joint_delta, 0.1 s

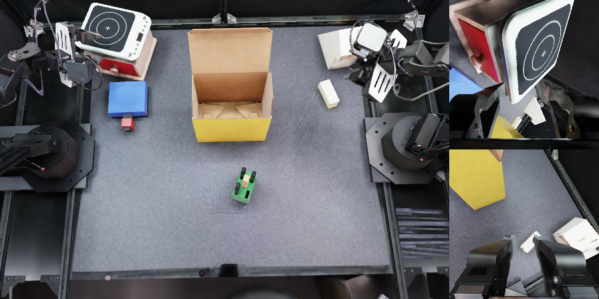R joints -32 -55 47 -1 59 -8, 125 -280 240, 34 48 -81, 89 -43 12, 22. L joints 86 -38 64 -65 39 159, 255 333 161, 53 -61 -59, 63 -17 75, 52. Camera -285 9 1010, 29 0 -96, -2 -100 -1

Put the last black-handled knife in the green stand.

R425481517492485543501 L500500500500500500501
